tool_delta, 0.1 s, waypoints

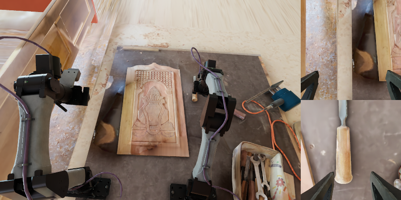R 307 814 597, 4 96 27, 99 0 -15, 49. L -277 568 387, 3 88 47, 100 0 -7, 90. Camera 874, 2 83 55, 100 -3 0

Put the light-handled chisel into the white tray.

R519489505499507500501 L500500500
